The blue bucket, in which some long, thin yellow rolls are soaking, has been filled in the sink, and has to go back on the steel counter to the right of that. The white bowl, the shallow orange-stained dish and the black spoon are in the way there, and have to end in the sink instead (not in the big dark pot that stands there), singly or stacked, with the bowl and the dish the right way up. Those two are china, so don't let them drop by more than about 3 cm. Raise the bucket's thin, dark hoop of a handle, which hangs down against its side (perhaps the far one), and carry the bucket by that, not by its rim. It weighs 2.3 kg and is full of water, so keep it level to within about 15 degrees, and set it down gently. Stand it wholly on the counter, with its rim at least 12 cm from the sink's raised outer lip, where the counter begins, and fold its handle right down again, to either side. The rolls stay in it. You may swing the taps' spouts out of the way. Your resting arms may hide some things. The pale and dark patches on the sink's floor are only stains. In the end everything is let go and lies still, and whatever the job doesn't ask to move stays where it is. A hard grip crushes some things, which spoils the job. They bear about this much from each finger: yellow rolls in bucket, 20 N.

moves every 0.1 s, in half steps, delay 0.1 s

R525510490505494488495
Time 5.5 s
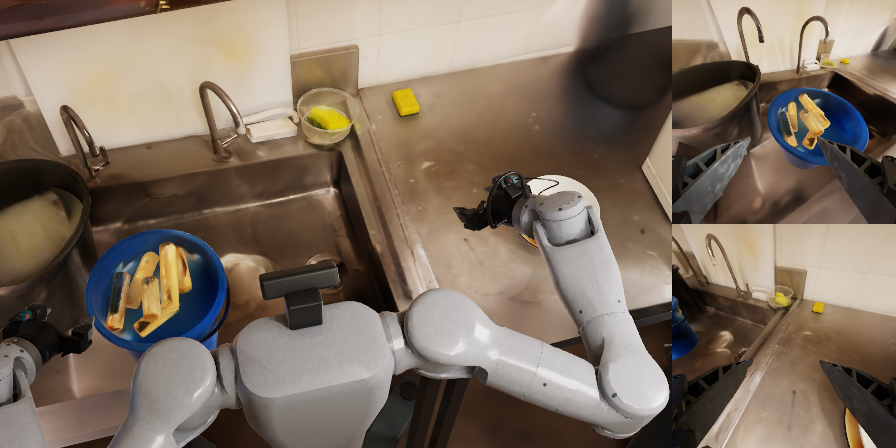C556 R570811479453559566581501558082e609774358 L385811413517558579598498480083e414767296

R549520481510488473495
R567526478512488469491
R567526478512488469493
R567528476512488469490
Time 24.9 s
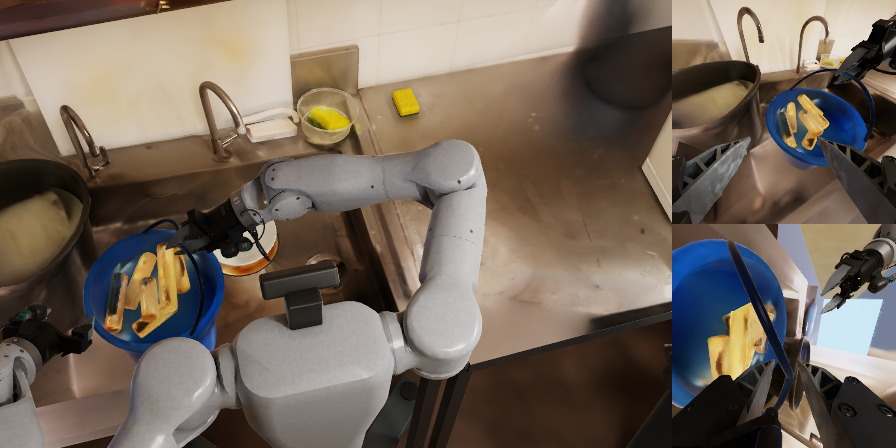C556 R424812448413543476461410482028e553761451 L385811413517558579598498480083e414767296

R498504498500500500473
R500500498500500500486
R500498500500500502492
R500498500500500502492
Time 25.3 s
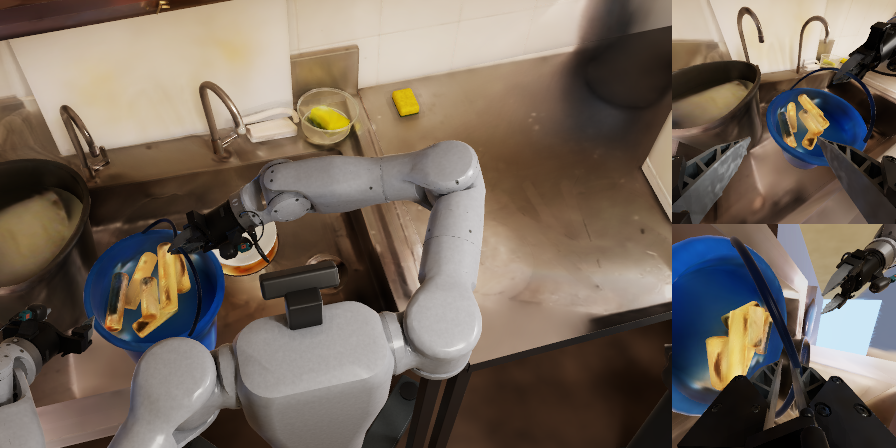C556 R423812448413543476461410482009e553762451 L385811413517558579598498480083e414767296

R500498500500500500492
hold
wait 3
R478482493
R457466487
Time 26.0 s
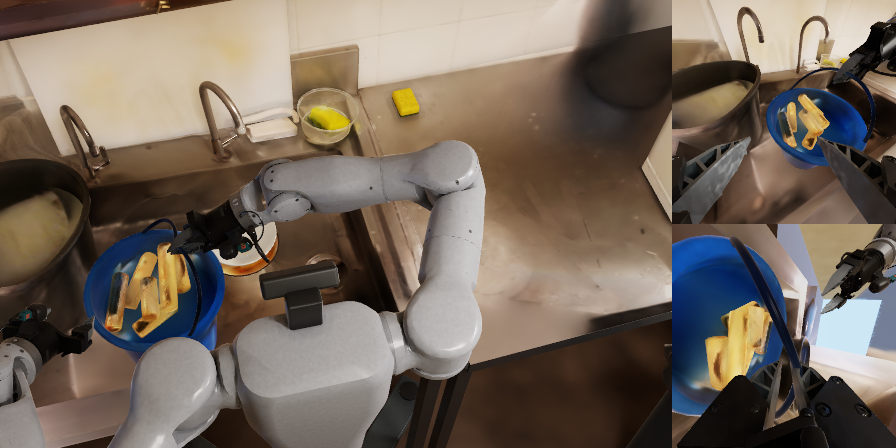C556 R422812447413543476460410482009e551761452 L385811413517558579598498480083e414767296

R441460480
R436462476
R432466472
R430470470
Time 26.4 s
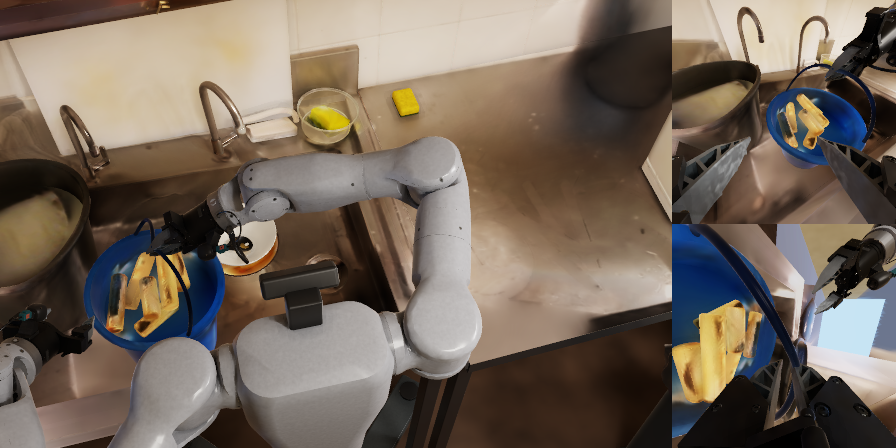C556 R413808444414544476459411482009e544760452 L385811413517558579598498480083e414767296

R455472481
R477470491
R490468499498500506493
R490466501498500506493
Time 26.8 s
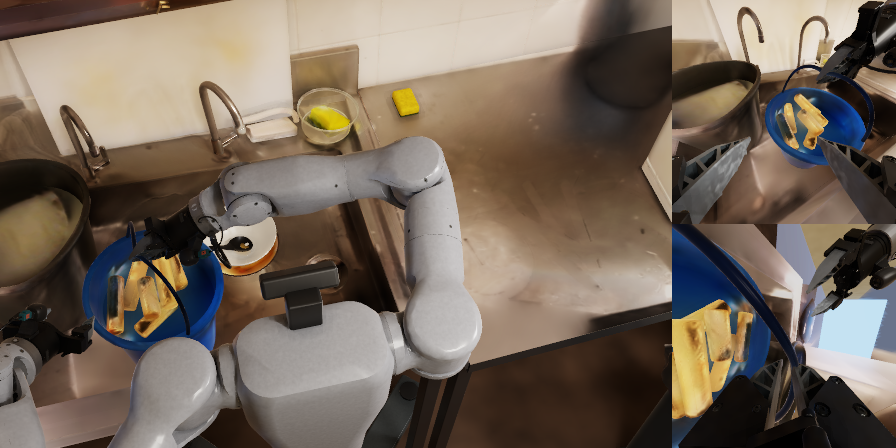C556 R407807441414545476458411481008e538759452 L385811413517558579598498480083e414767296

R490462501499500508493
R488460501501500508493
R488458503501502508493
R488454501501502508493
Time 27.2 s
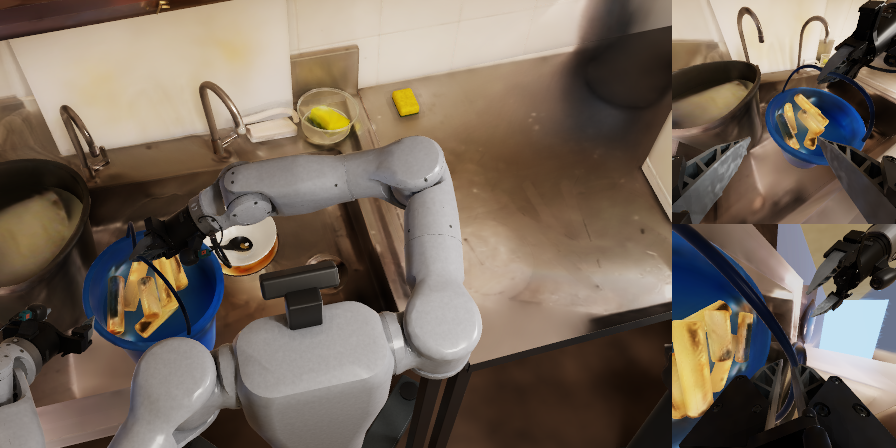C556 R407807440415547476457412481008e538759452 L385811413517558579598498480083e414767296

R492450503499500510493
R496448506499500510493
R503442510499502510494
R507436510501502510494
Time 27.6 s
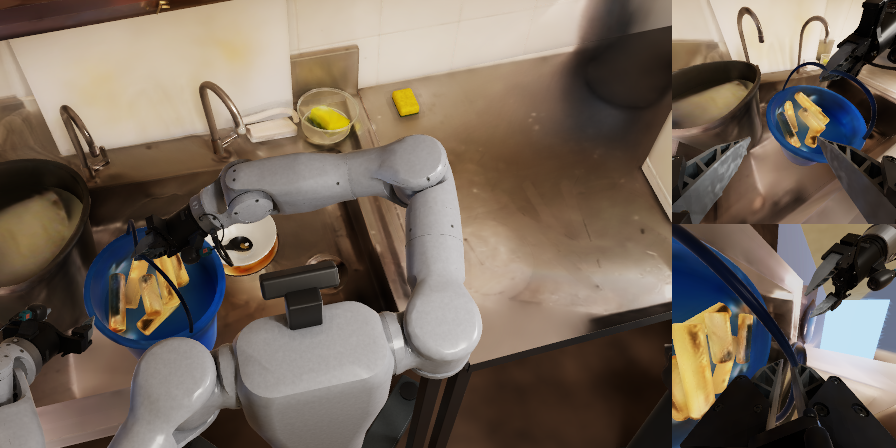C556 R409806441415547476456412482007e540757452 L385811413517558579598498480083e414767296

R513428513501500510494
R517422517499500510494
R523414521499502512494
R527406520501502512494
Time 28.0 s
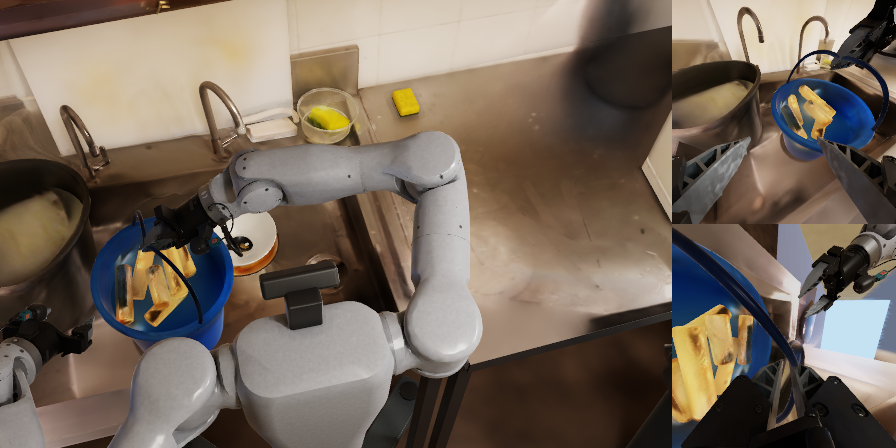C556 R414800442415547475457412482007e545755451 L385811413517558579598498480083e414767296

R536394524501502510494
R540386525501502510494
R540380527503502512495
R540378527503502512495
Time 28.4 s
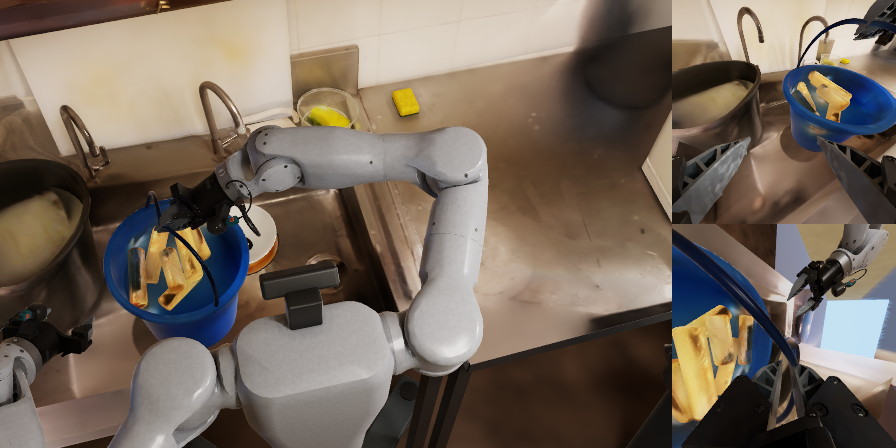C556 R424786446415547475456412482007e554749449 L385811413517558579598498480083e414767296

R536382526501502512495
R533386522501502512495
R527396520503502512495
R523400521503502512495
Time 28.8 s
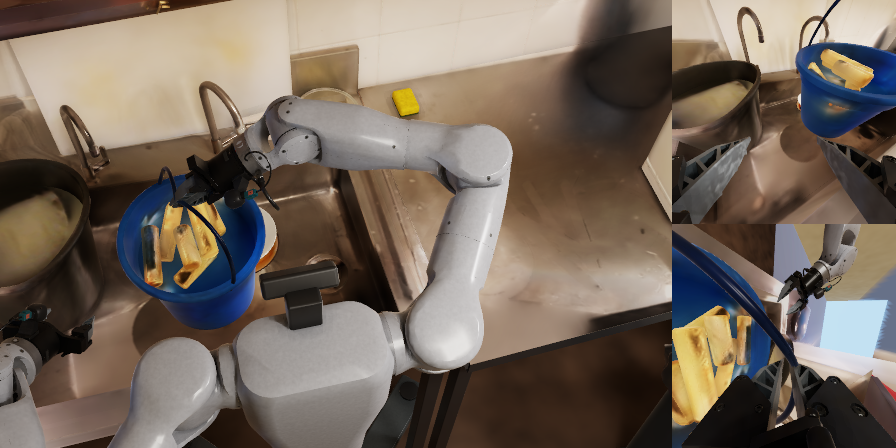C556 R432773449415547475456412482007e561744446 L385811413517558579598498480083e414767296

R517408517501502512495
R515416515501502512495
R509428511501502510495
R507434510501502510495
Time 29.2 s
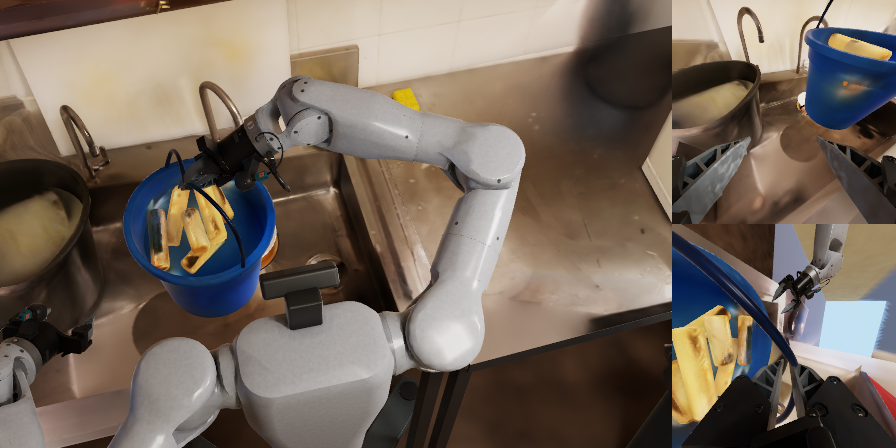C556 R436765451415547475457412481007e564742444 L385811413517558579598498480083e414767296

R500444506501502512495
R496452506501502512495
R494456504501502510495
R494456502499502510495
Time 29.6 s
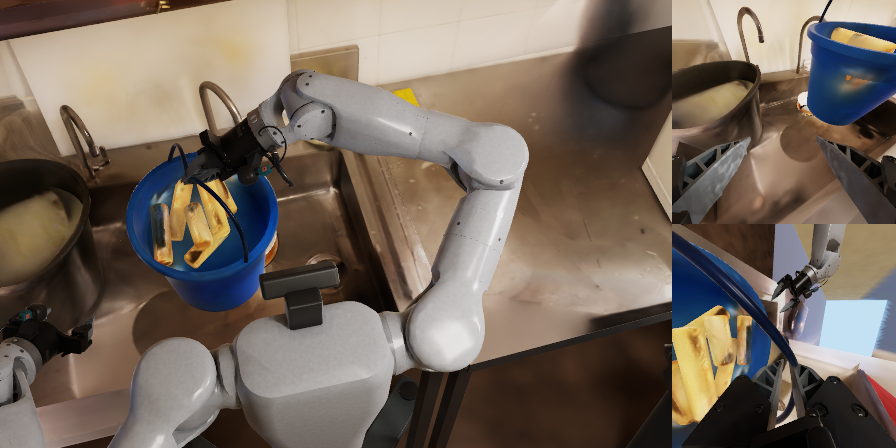C556 R437763452415547475457412481007e565741444 L385811413517558579598498480083e414767296

R494456502499502510495
R494458502501502510495
R494466502501502510495
R496472502501500508495
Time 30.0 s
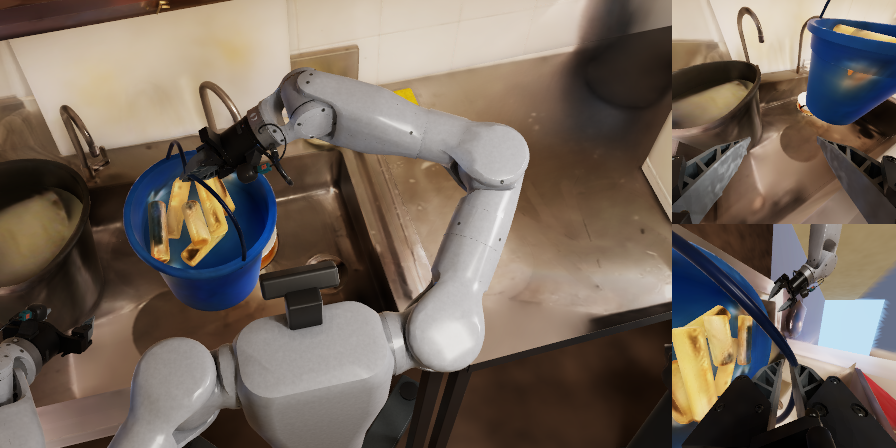C556 R437761452414545476458411482007e565740443 L385811413517558579598498480083e414767296

R498480502
R500490502
R500494500
R500496498
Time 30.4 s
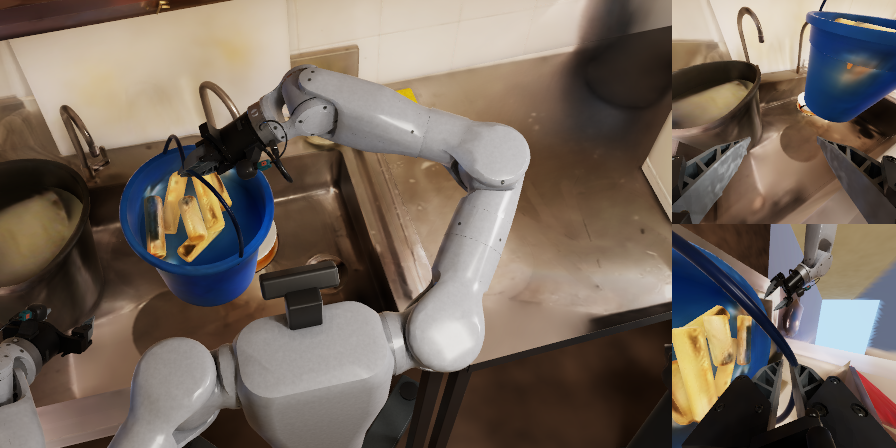C556 R436758452413543476460410481007e565740443 L385811413517558579598498480083e414767296

R498496498
hold
hold
hold
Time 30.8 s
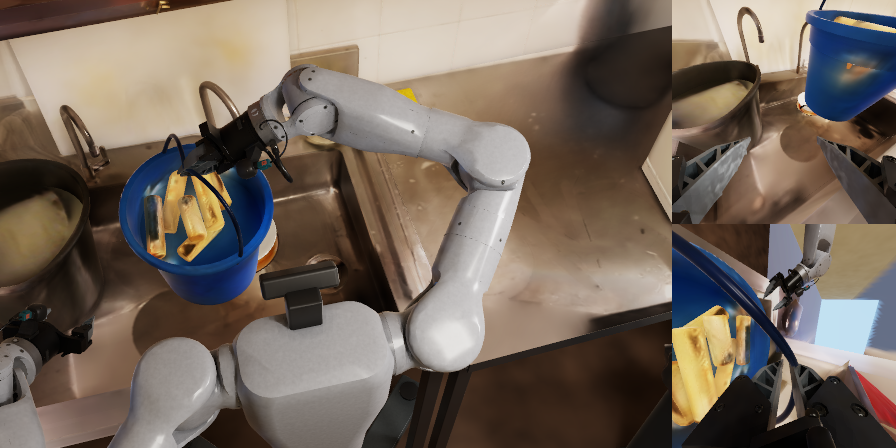C556 R436758452413543476461410481007e565740443 L385811413517558579598498480083e414767296

hold
hold
hold
hold
hold
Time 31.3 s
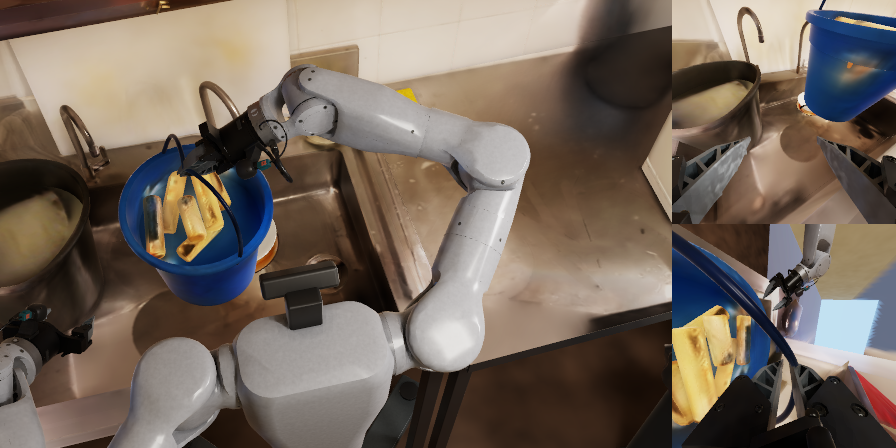C556 R436758452413543476461410481007e565740443 L385811413517558579598498480083e414767296

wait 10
R510500505500504500495
R521500511500506500495
R539500518498510500495
R549504521498514500495
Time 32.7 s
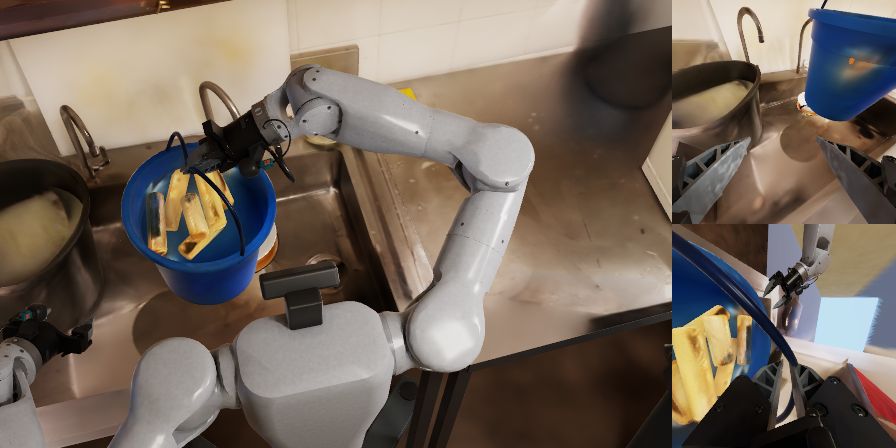C556 R439757454412542479461409483007e569741441 L385811413517558579598498480083e414767296

R564508528500518498495
R572510533500522496495
R554510527498516498495
R552508525498514498495
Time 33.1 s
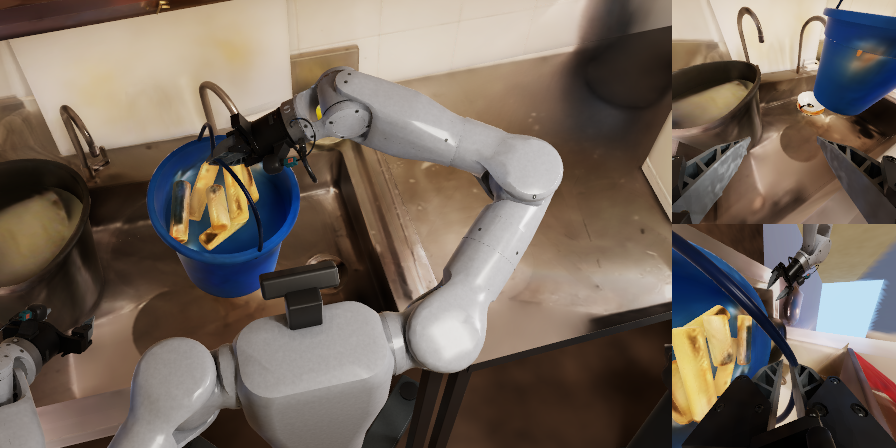C556 R450757459410542489459409489007e580743437 L385811413517558579598498480083e414767296

R562510528498518498495
R572510531498522498495
R572508531498522498495
R572508531498520498495
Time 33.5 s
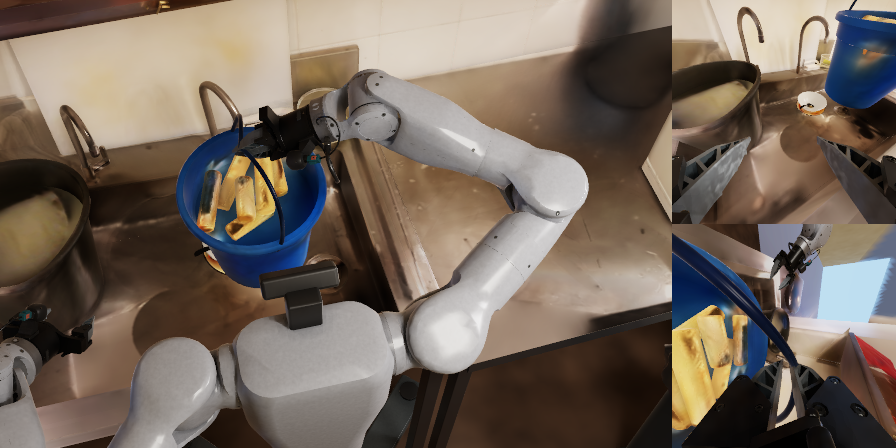C556 R461757464409542499458409494007e588745431 L385811413517558579598498480083e414767296

R572510531498520498495
R572510533498522498495
R572510531498522498495
R572510529498520498495
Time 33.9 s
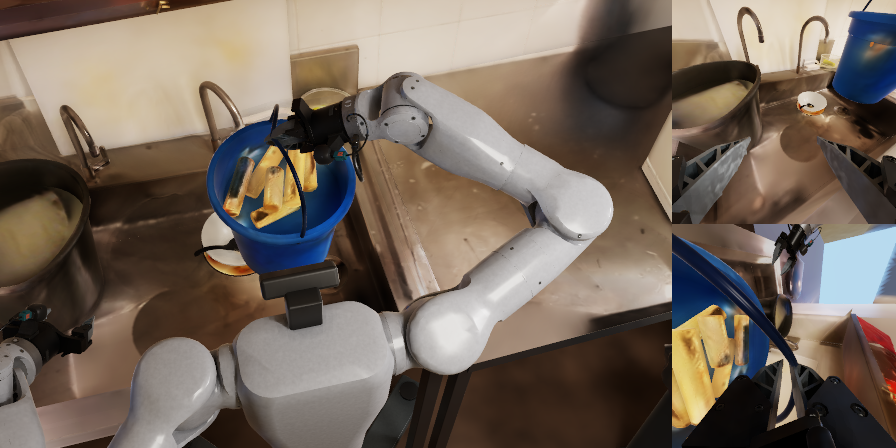C556 R476756471410541514458409502007e597750423 L385811413517558579598498480083e414767296

R572510529498520498495
R572512531498522498495
R570512530498520498495
R570512530500520498495
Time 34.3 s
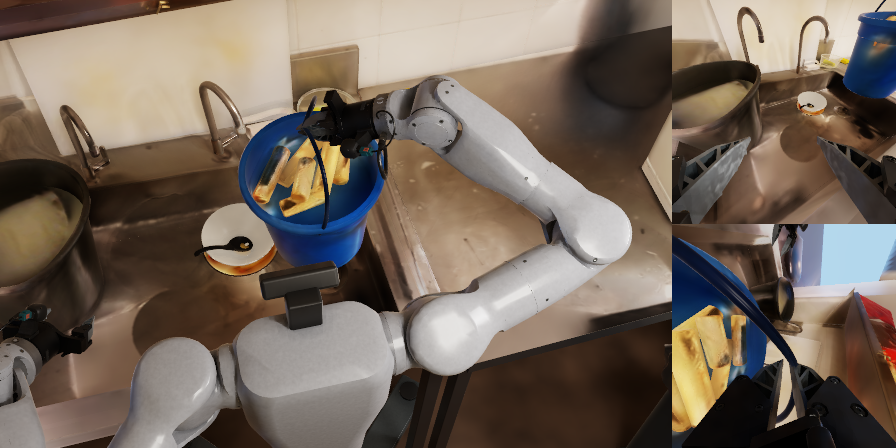C556 R490756477413541526460409509006e603754415 L385811413517558579598498480083e414767296

R570512530500520498495
R570512528498520498495
R570510528498520498495
R570510528498520498495
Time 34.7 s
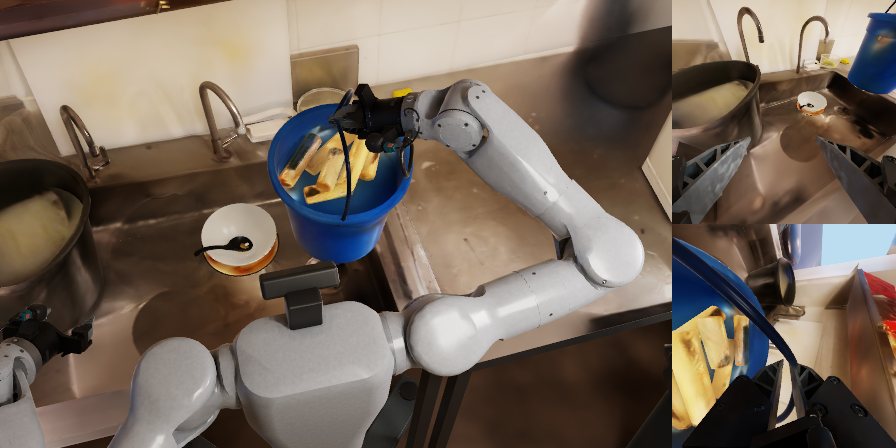C556 R503757483417541537462409515006e607759408 L385811413517558579598498480083e414767296

R570508528498520498495
R570506528500522498495
R572504527500522498495
R570502524500520498495
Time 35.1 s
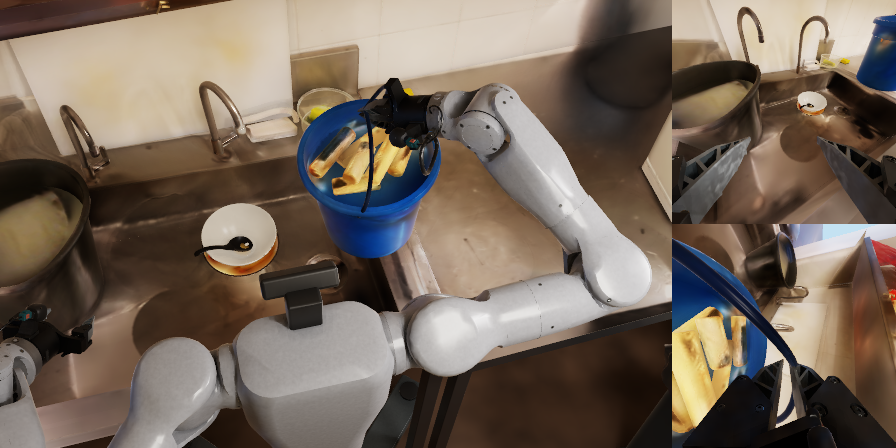C556 R515758488423542547464409522006e609762403 L385811413517558579598498480083e414767296

R570504524500518498495
R570504524500520498495
R570506524500520498495
R570504522500518498495
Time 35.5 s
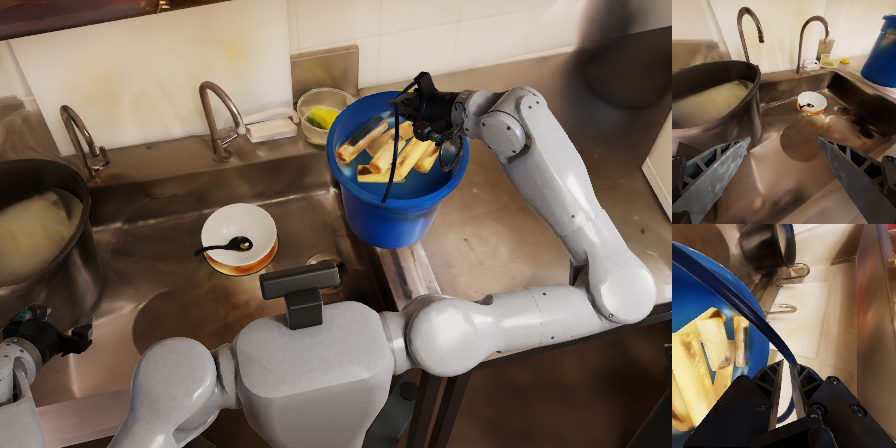C556 R531758493431542559468409527006e611766397 L385811413517558579598498480083e414767296

R572504521500520496495
R570504522500520496495
R567504520502518498495
R567504520502518498495
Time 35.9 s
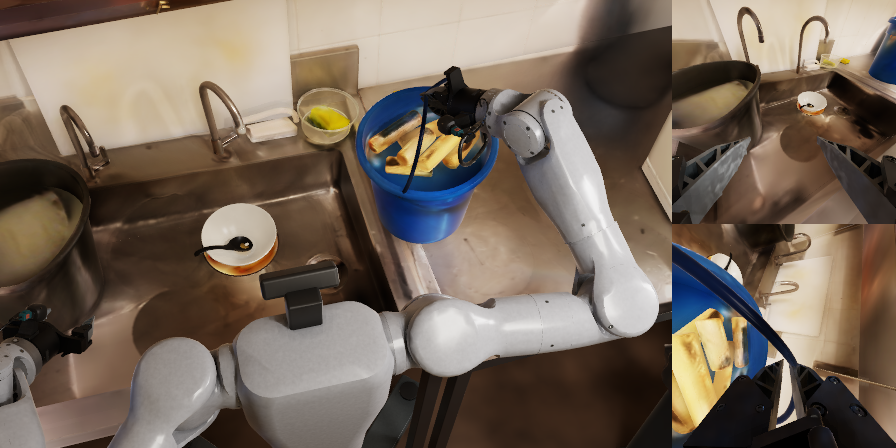C556 R544758498439542567472409531006e612768394 L385811413517558579598498480083e414767296

R567506520500518498495
R567504518500518498496
R567506518500518496496
R567506518500518496496
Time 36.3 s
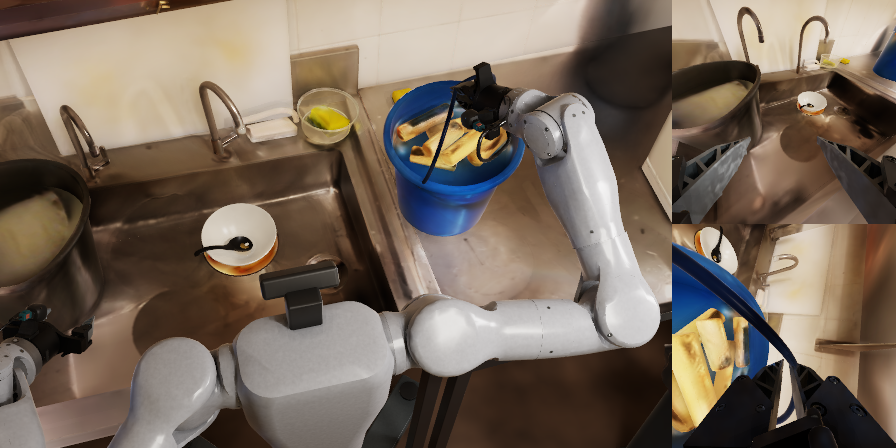C556 R560758502449542575477409535006e612771391 L385811413517558579598498480083e414767296

R565506518500518496496
R565506518498518496496
R563506516498518496496
R563506516500518496496
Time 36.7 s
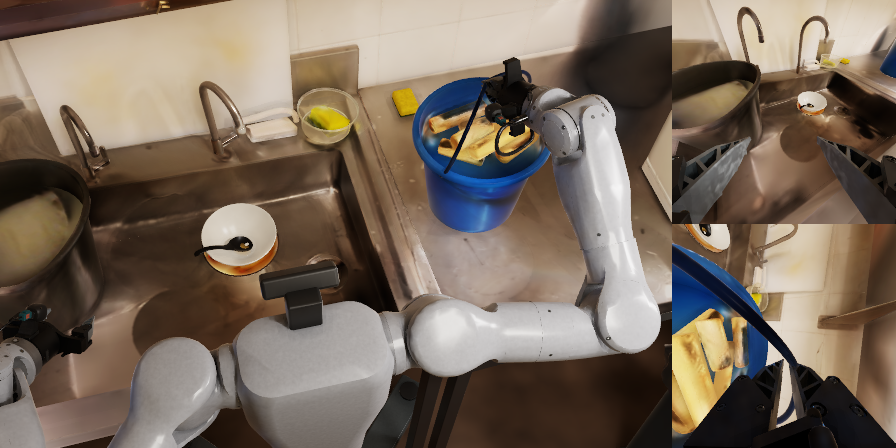C556 R573758506459542581482409538006e612771389 L385811413517558579598498480083e414767296

R563506518500518496496
R563506518500518498496
R561504518500516498496
R561504518500518496496
